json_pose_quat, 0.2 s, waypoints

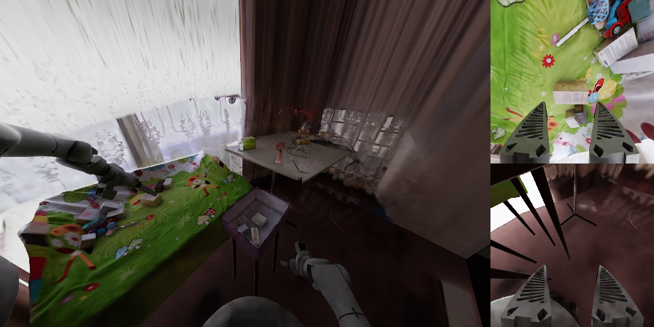R 431 -227 -257, 50 1 -87, 0 -100 -1, 119. L 615 583 90, 44 -9 -89, 20 98 0, 118. Base. Camera 40 25 598, 87 1 -50, 0 -100 -1
{"right": {"position": [0.431, -0.227, -0.257], "rotation": [0.003, -0.966, 0.002, -0.258], "gripper": 0.119}, "left": {"position": [0.615, 0.583, 0.090], "rotation": [0.232, 0.098, 0.967, -0.025], "gripper": 0.118}, "base": [0.000, 0.000, 0.000]}

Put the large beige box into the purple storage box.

{"right": {"position": [0.431, -0.226, -0.257]}, "left": {"position": [0.625, 0.580, 0.075], "rotation": [0.238, 0.096, 0.966, -0.026], "gripper": 0.119}}
